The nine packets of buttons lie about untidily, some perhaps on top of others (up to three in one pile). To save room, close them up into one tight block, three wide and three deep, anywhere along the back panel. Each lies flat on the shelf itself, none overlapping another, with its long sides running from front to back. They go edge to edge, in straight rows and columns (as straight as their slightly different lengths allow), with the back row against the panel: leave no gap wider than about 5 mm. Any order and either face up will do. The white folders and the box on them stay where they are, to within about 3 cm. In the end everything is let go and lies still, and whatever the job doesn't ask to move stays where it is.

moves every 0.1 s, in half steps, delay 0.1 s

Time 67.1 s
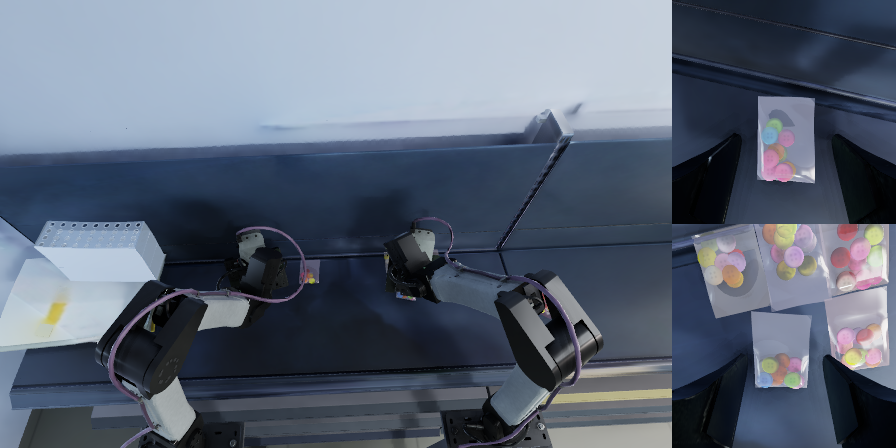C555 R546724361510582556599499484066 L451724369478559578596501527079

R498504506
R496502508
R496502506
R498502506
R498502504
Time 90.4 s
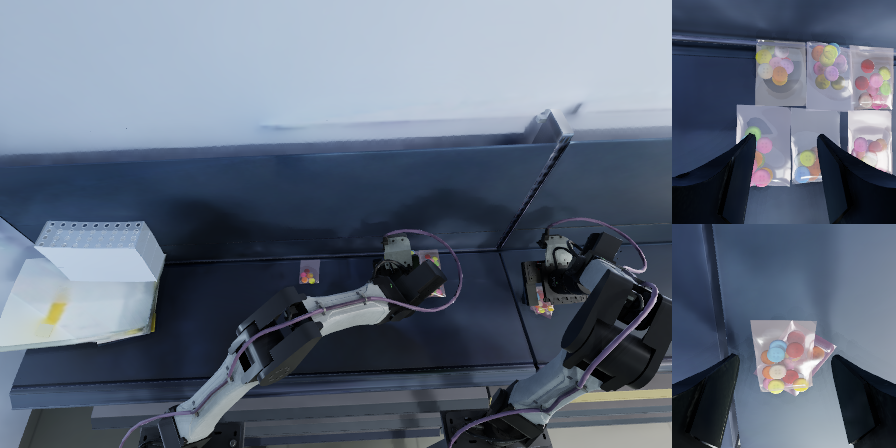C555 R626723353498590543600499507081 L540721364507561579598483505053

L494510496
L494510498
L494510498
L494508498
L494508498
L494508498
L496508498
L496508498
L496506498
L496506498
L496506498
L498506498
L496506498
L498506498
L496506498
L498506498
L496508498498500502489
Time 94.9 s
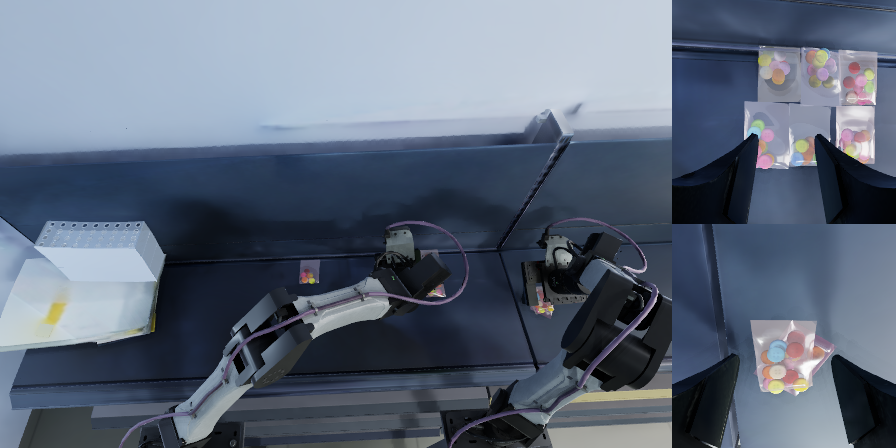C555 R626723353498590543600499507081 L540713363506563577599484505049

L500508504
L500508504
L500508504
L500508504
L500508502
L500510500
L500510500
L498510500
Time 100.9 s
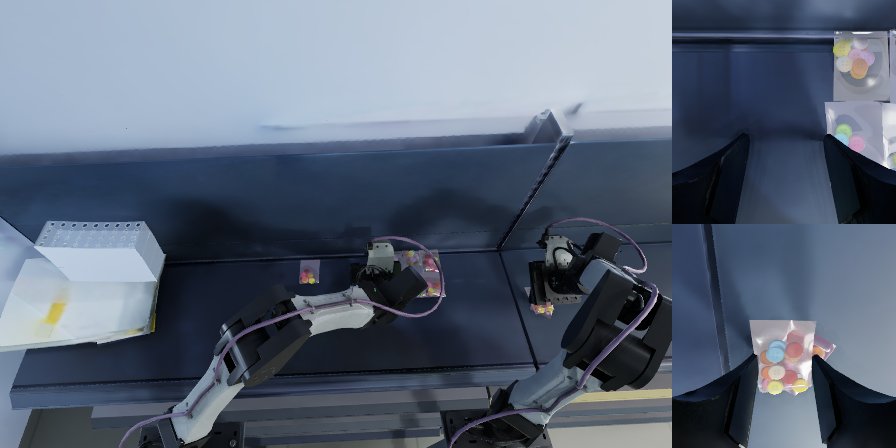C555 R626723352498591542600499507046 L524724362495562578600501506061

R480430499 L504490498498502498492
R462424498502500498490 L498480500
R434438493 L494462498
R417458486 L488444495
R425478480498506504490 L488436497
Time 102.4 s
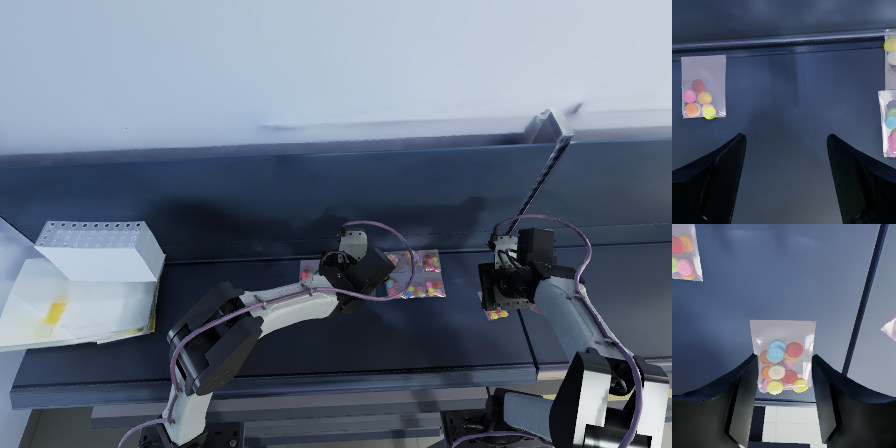C555 R590710343496591540599500510046 L505714361496569572600505500071

R455500482498512500490 L449434560531502489510
R451500482498512500490 L449438560531504487509
R439500479498510500490 L433448559531504489506
R455500484498510500490 L445444557531502489500
R449500481500512500490 L459452558531500489500
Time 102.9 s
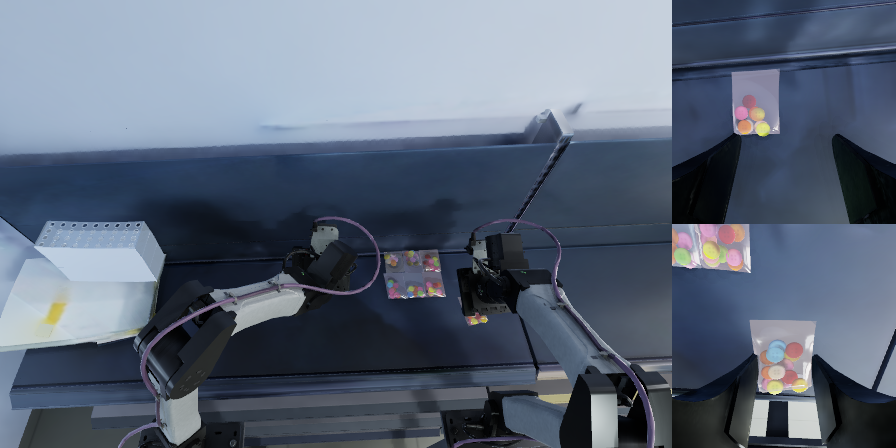C555 R577710340495592539599501511046 L488716365498569573600505497080

R439504479498512500490 L467462554531500489500
R437504479500510500490 L469468551529500489500
R441504481500514500490 L478472547528498491500
R451504484500516500490 L496466546530496491500
R453506486500514500490 L506468540528496491500
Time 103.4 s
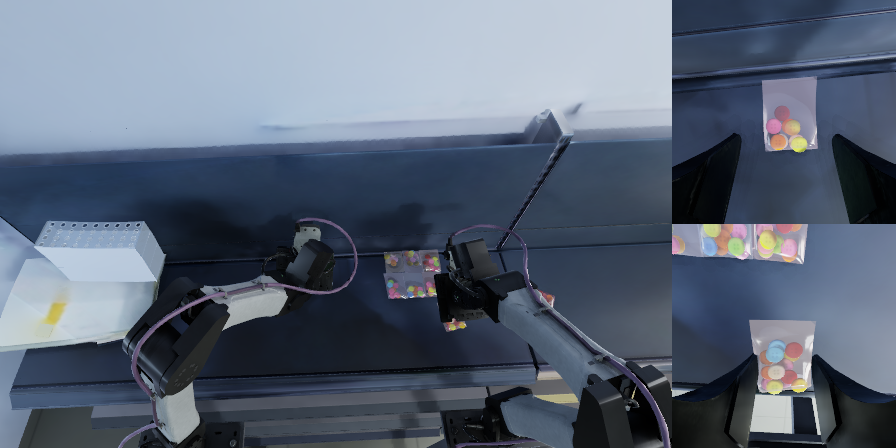C555 R564710337495592539599501511046 L483720368502567574600503495080

R461506488498514500490 L504476536526496493500
R476506495498512498490 L500478532522494497500
R482508497498512498490 L499484530520494499500
R482506501500510498490 L497484530520494499500
R480506503500508498490 L497484530520494499500
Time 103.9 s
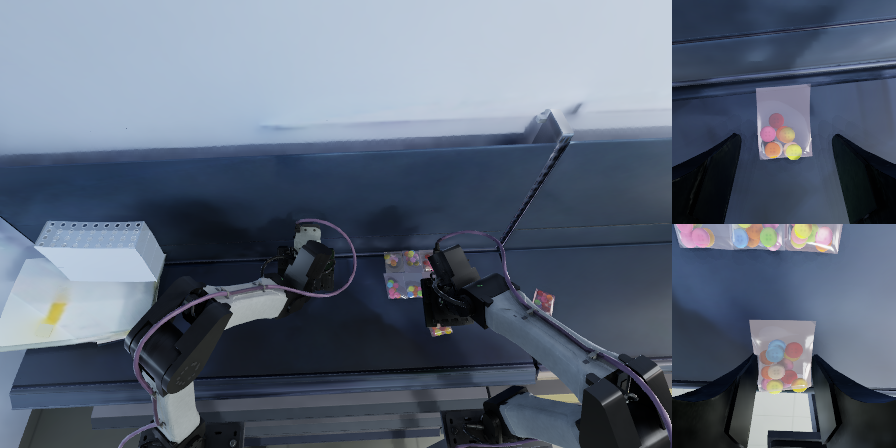C555 R558712334496592538600502507046 L484720369504565576600501495080

R480506505500506498490 L497482528520494499500
R480504507502506498490 L495484528520494499500
R478502509504506498490 L495484526520494499500
R477500513504506500490 L495484526518494499500
R481498515504506500490 L497482528518494499500
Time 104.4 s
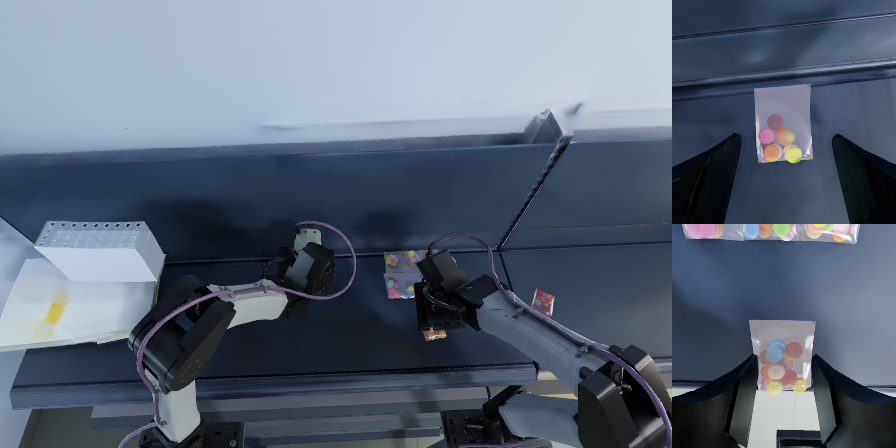C555 R555713332497593536600500507046 L484722369504565576600501494080

R485496517506506500490 L497478528518494499500
R487492519508504500490 L497476528520492499500
R487490519508504502490 L497474528520492499500
R489490521508504502490 L495474528520492499500
R489492521508504502490 L493476526518492499500
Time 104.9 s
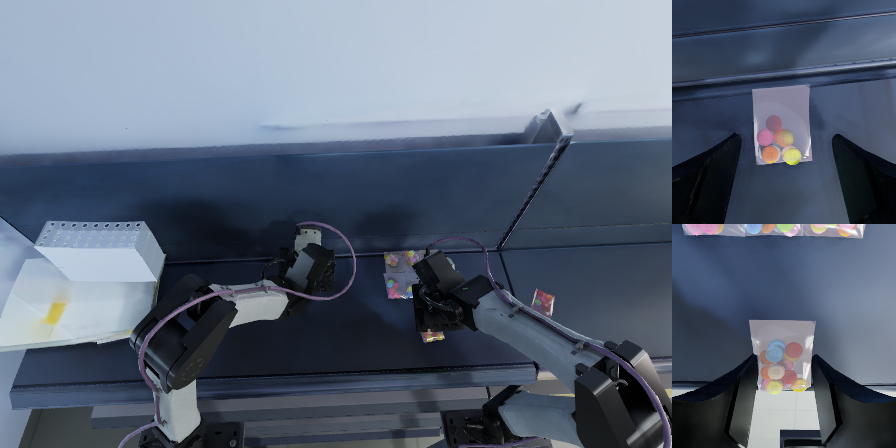C555 R554714332498594535600500506046 L484722370504564577600500494080

R489490519508502502490 L493480522514494501500
R489492517506500502490 L495482518512494501500
R491492514 L495488512508496500500
R496496508 L496494506
hold
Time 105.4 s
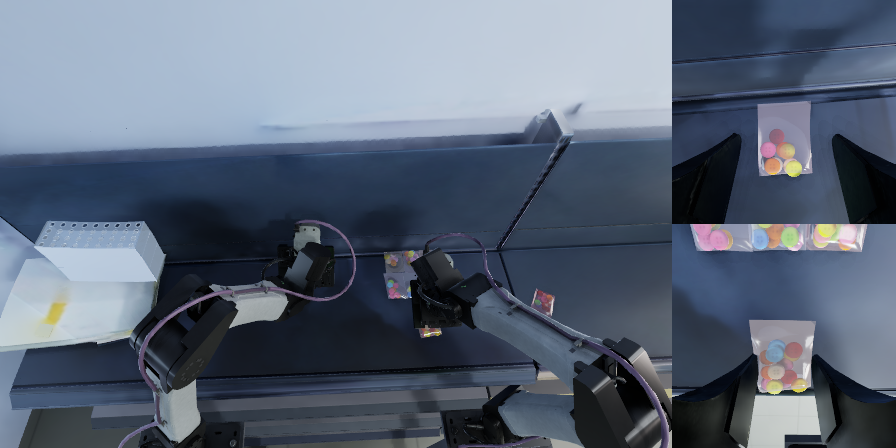C555 R553713335498592538600501505046 L484719373502558581600500497080

hold
hold
hold
R497508514
R495514530500496500490
R494526540 L500506498
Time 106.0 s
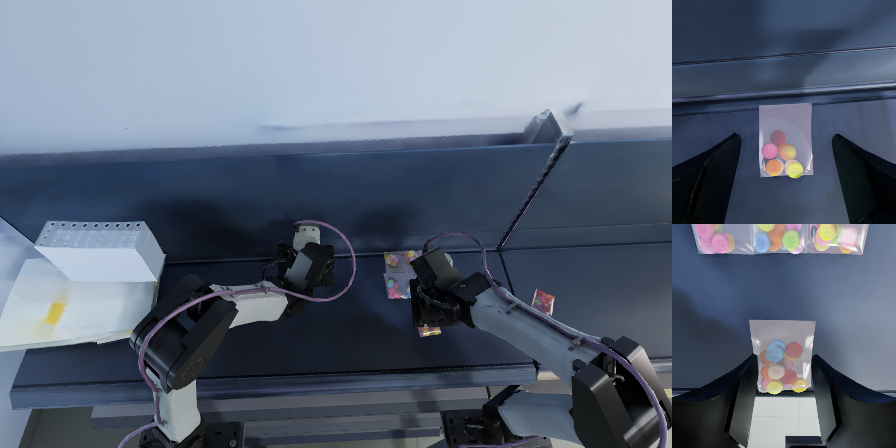C555 R553714335498593538600500505046 L483719373502558582600501497080

R496532542 L500512496
R498532538 L500516496
R499524530 L502514498
R497520526502494502490 L504512500
R499518520 L504508500
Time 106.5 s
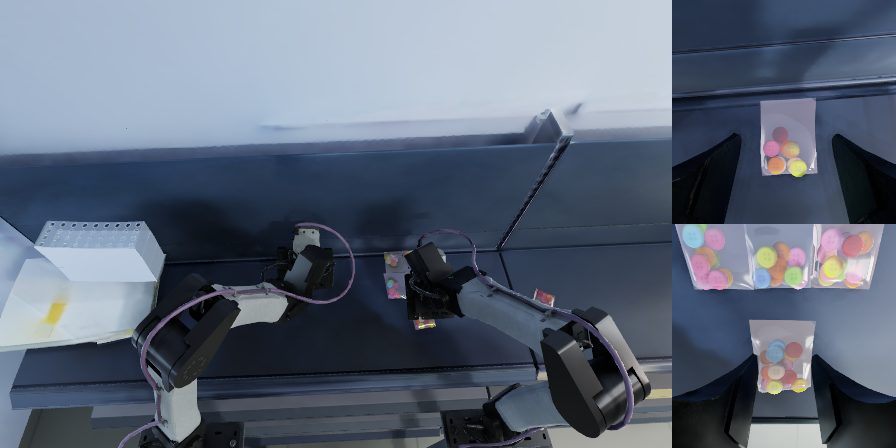C555 R552720341499592538600499504046 L483721372502559581600501497080

R499518518 L504508500
R501516516 L504508500
R499512514 L504506502
R499510514 L504506502
R499512514 L504508500
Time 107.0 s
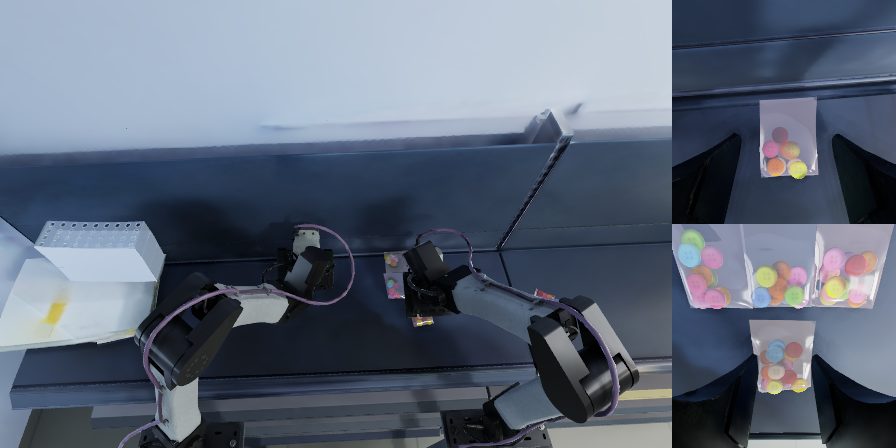C555 R552723344499592539600499505046 L483723372502558581600501497080

R499510512 L504508500
R500508508 L504506500
R498504506 L504504500
R498502504 L504502500
L504502500
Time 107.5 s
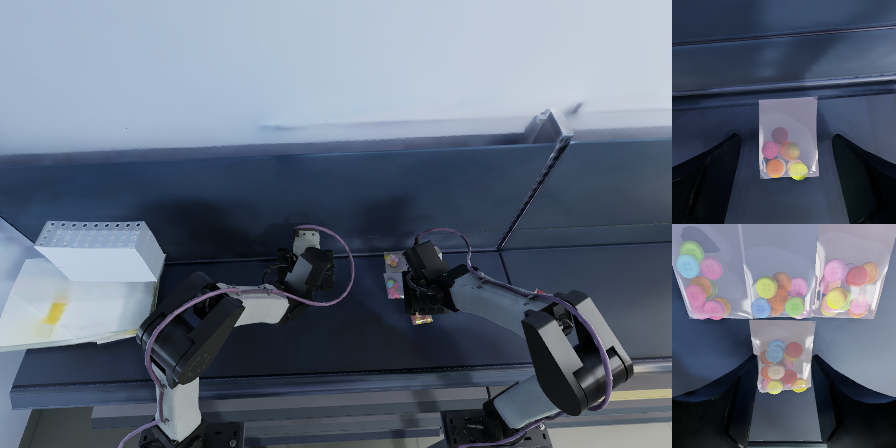C555 R552724346499592539600499505046 L483723372502558581600501497080

L504502500
hold
hold
hold
hold
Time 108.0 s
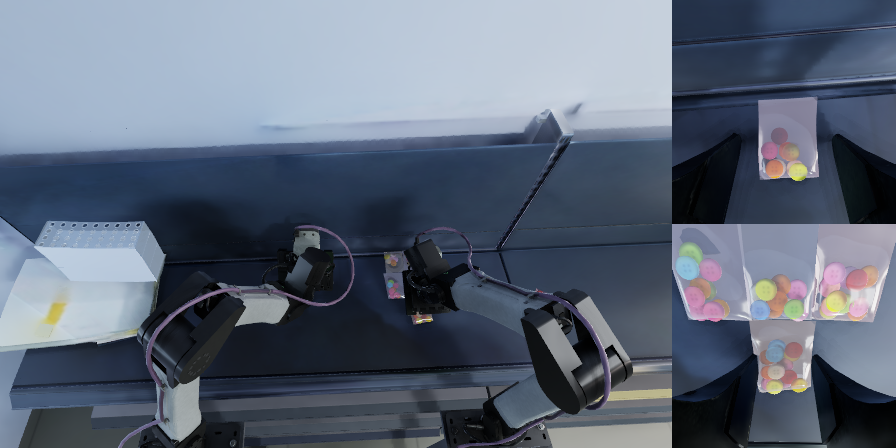C555 R552724346498592538600500506046 L483724372502558581600501497080

hold
hold
hold
hold
R502504500500502500518 L502506500500498498460
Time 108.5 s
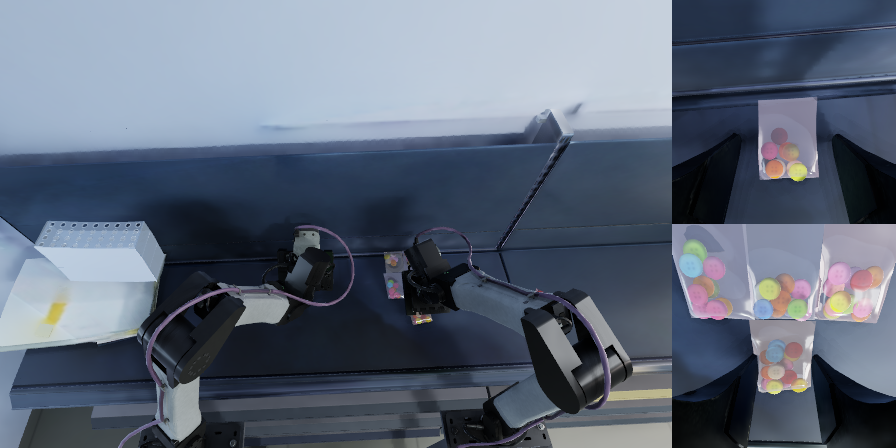C555 R551724346497592538600500507046 L483724372502558581600501497080

R502508500500502500518 L502514500500498498460
R502498500500502500514 L500514500500498500469
R502486498 L496512498498498500486
R502464496 L496512494496500502487
R502444494 L494510494496500502487
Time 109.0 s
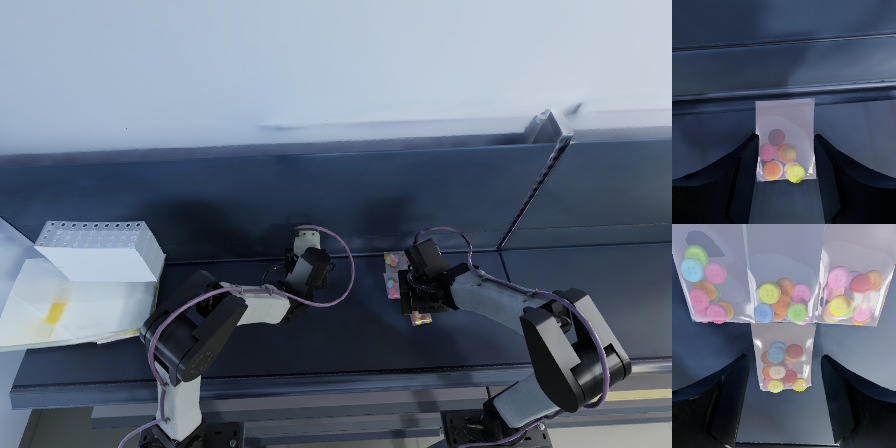C555 R551724347497592539600501507063 L484724373502557582600500498047

R531438489498510500506 L496500492
R561436487498518498506 L496488492
R563454481496518498500 L496486492
R571466477494516496507 L496472492
R577476478494514496507 L496458492
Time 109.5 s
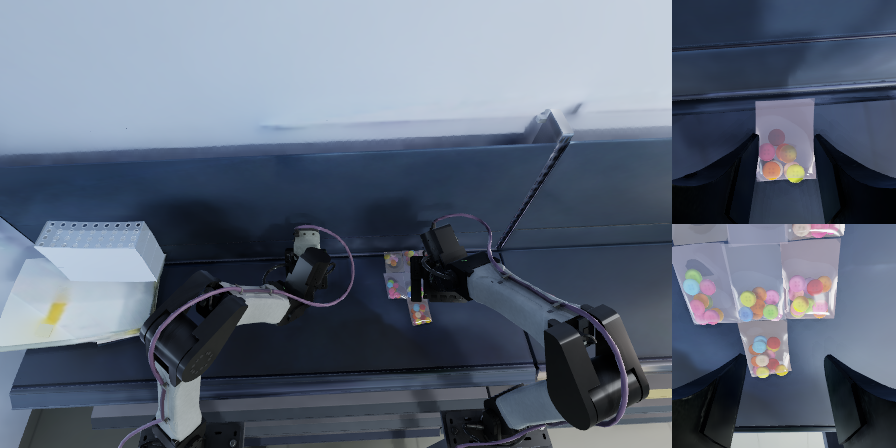C555 R558714350499591541600502498069 L484724373502557582600500498047

R585476480496516498500 L496446494
R591476482498516498507 L513436489498498498490
R587482478496514498507 L531426483500498494490
R583488476494512498500 L543422480502498490490
R583492474494512498500 L556428467503496488490
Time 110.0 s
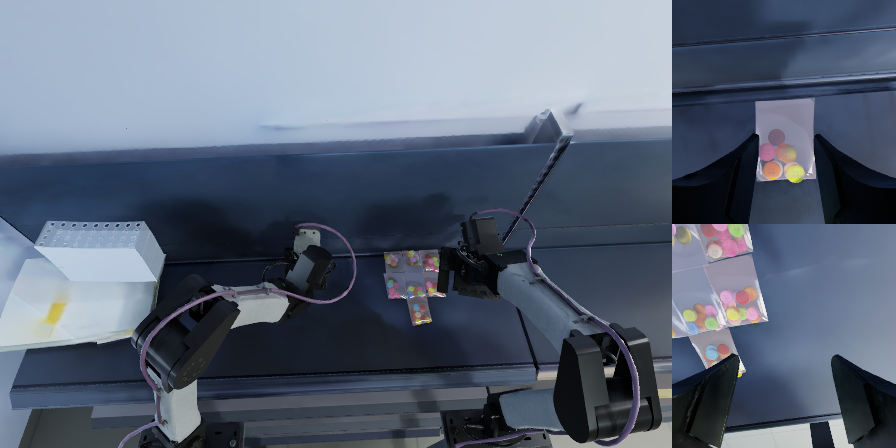C555 R575710352506590542599501483081 L484721370501560580600502497047

R581492476494512500500 L560436461503494488490
R579490480496512500500 L560442459502492490490
R577490482498512500500 L560446459502492490490
R577488488500512500500 L558446459502490490490
R574488492500512500500 L556450459502490490490
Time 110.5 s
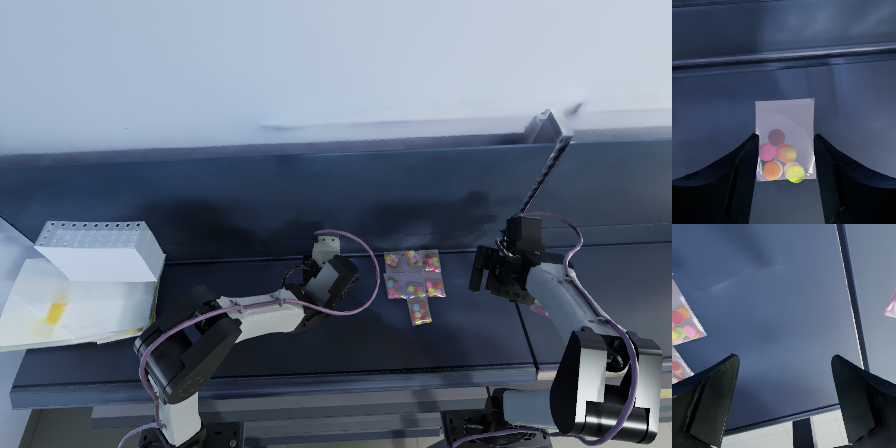C555 R596710350513591539595500468081 L498716361505561579600497496047

R576490496500512500500 L556454457502488490490
R576496498498512500500 L554460457500488490490
R574502498498512500500 L552468456500488492490
R576506500498512500500 L550478456498488494490
R578504504500512500500 L550488452498490498490
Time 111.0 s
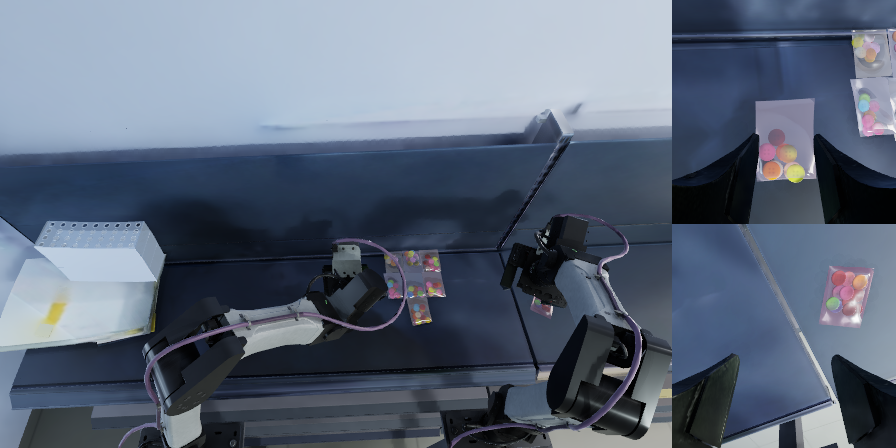C555 R613709350518591537590500456081 L512710353508559580599489498047

R578504510502512500500 L548494452498490498490
R570512511504508500500 L550492450498490498490
R560520511 L555490449498490498490
R546522510 L546490456498490498490
R525526511504494498500 L544492456498490498490
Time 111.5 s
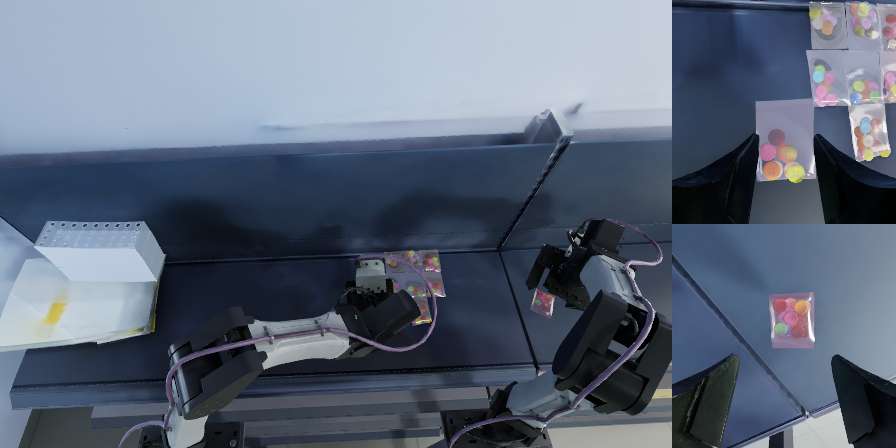C555 R628713350521592535586500449081 L526710343510560580599485499047

R509524512504494498500 L534496462500488500490
R500526510504494498500 L532494466500490502490
R496532502 L526494469500490502490
R490530496 L511492481500492504490
R487532489 L505494486502492504490
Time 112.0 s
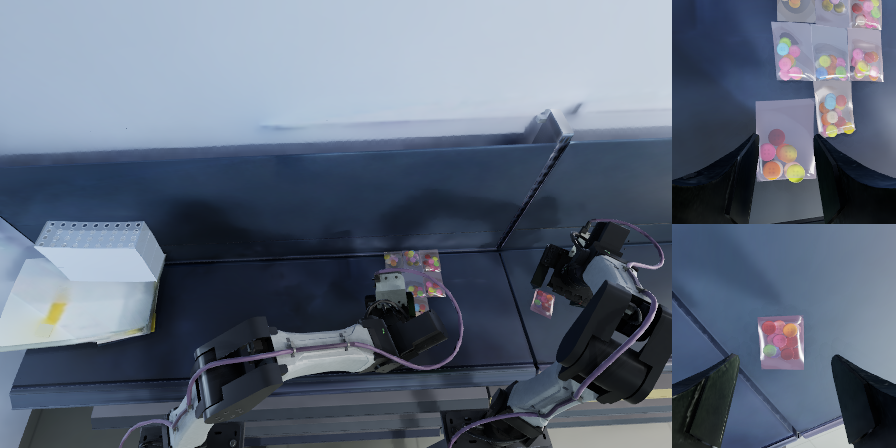C555 R631715353522590538587500450081 L535711336510560579598481502047

R487530487 L503496488502494506490
R485530487 L509496486502494506490
R485530485 L511494485502496506490
R485530485 L509494486502496506490
R485530485496500504500 L505494486502496508490
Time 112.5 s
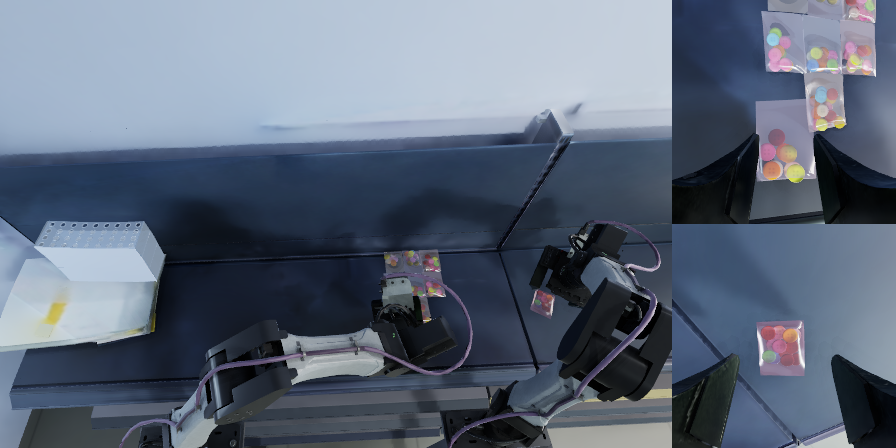C555 R631717353522589539587500451081 L538712335509561579598481503047

R485530485496500504500 L505494488502496508490
R485528485496500504500 L502494490502496508490
R485526485496500504500 L496492492504496506490
R485524485496500506500 L492492494504496506490
R483522483496500506500 L490490496504498506490
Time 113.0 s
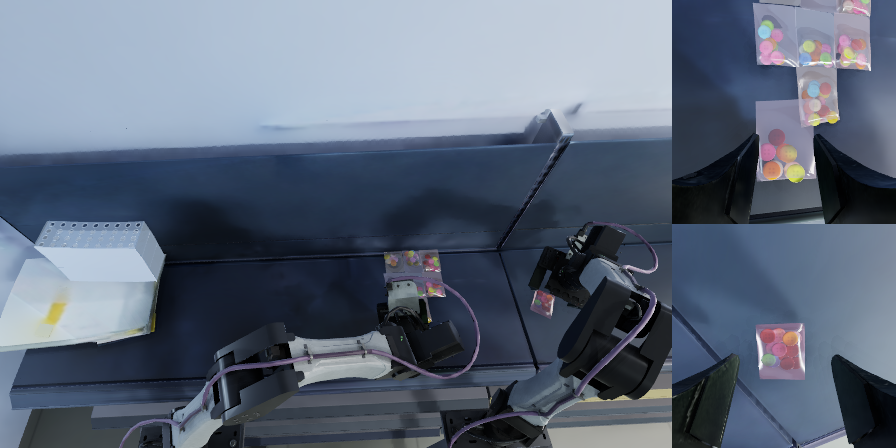C555 R631718353523589539587500451081 L540712334509561579598481504047

R483522483496500506500 L490492496502498508490
R483522483496500506500 L490492496502498508490
R487516485496500504500 L490492496502498508490
R492508494 L492492496502498506490
R496502500 L494494498
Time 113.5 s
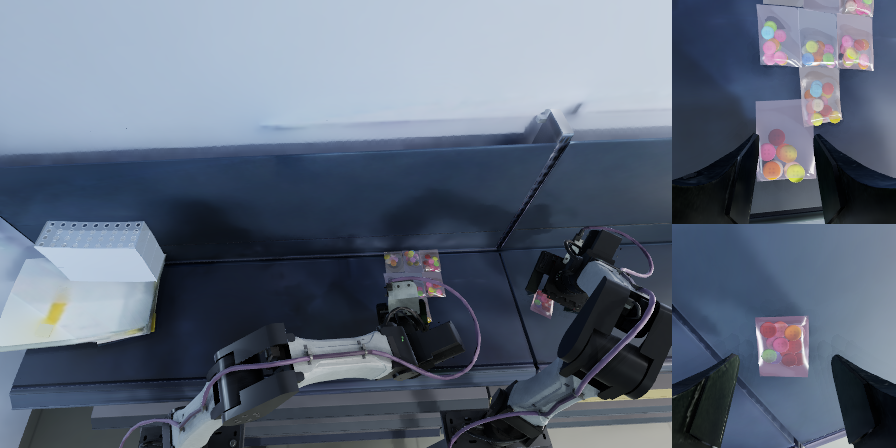C555 R630720351521591537587500451081 L539712333507560579598483504047

L496496498
hold
hold
hold
hold
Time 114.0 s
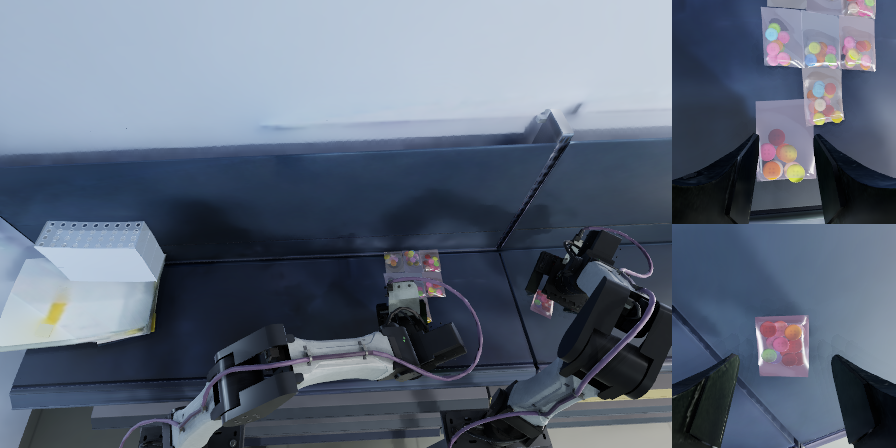C555 R630721351521591537587500451081 L538711333506560580599484505047

hold
L503506516
L504512534
R500506498 L504528544
R500512498500498500500 L506536548
R500514498 L504536550
R500512502 L504528538
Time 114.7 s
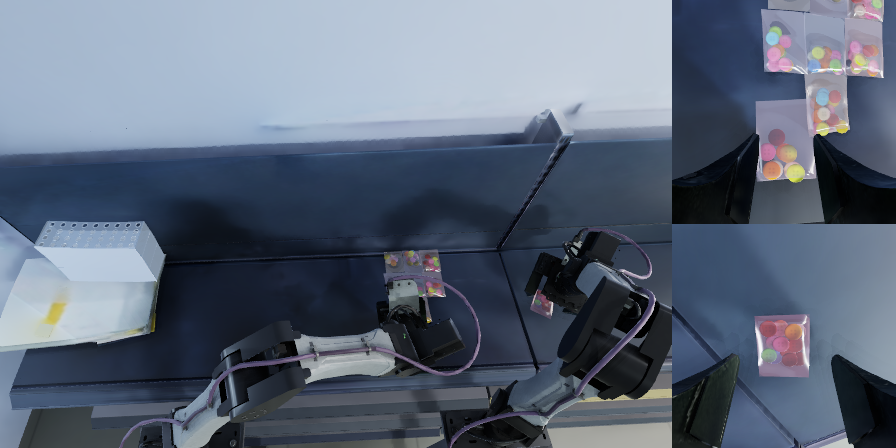C555 R629721351521591537587500451081 L538715337504560580599485506047

R500510504 L507526528500504496490
R500508504 L505526522498506496490
R500508502 L501530522498506498490
R500508500 L495534522
R500508500500496500500 L493534520496504502490
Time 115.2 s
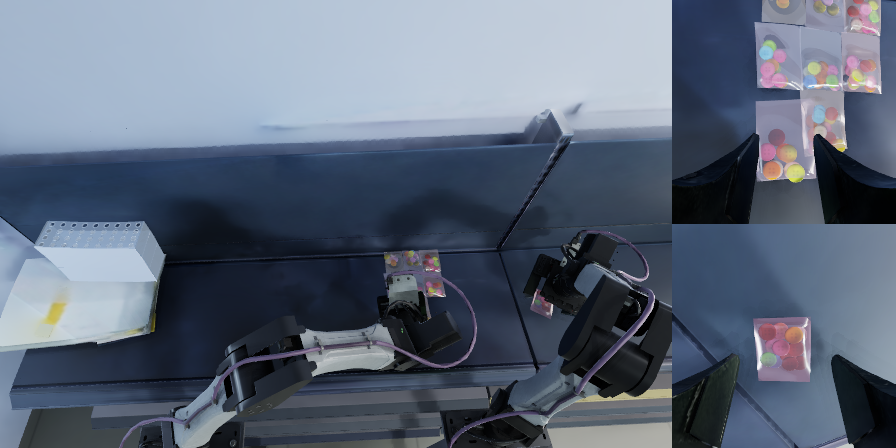C555 R629723351521590537587500451081 L540717341506558581598483505047

R500508502 L493536518494504502490
R500508502 L493534516494506502490
R500508502 L495532516494506502490
R500506500 L495526514494506502490
R500504500 L494526510494506502490
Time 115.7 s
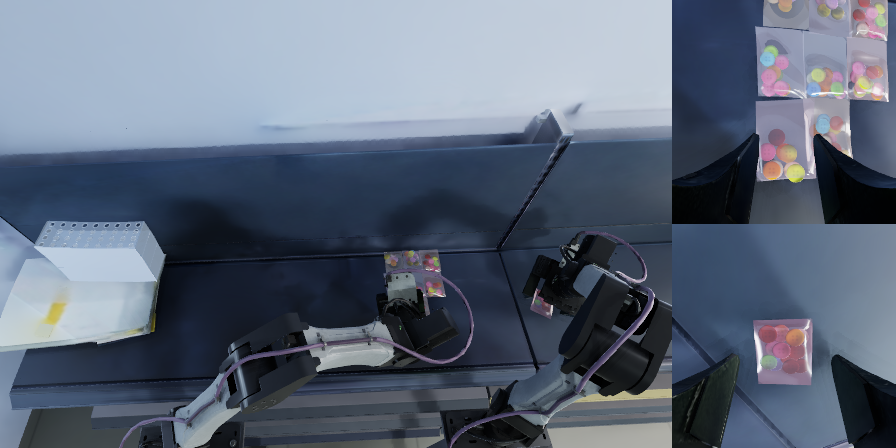C555 R629724351520590537587501451081 L540719343505558582598483506047

L496524506494506500490
L496520506494504500490
L494522506494504500490
L494522506494504502490
L494520504496504502490
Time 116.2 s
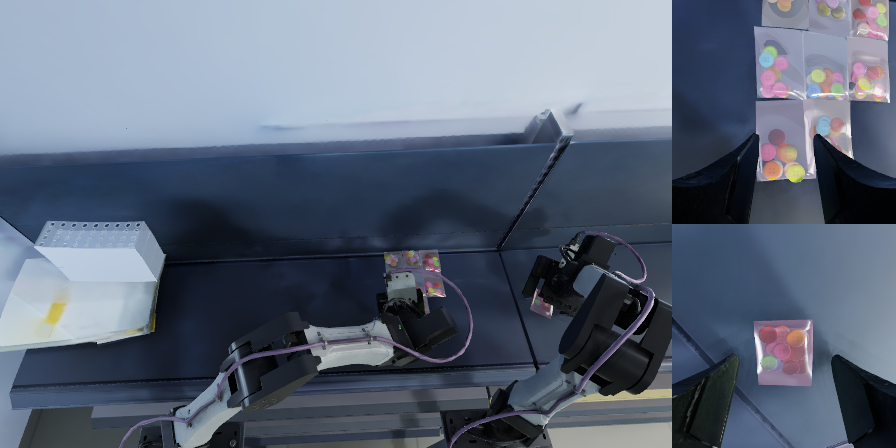C555 R629724351520590538587501451081 L540720344506558581598483505047

L496514502
L500506500
hold
hold
hold
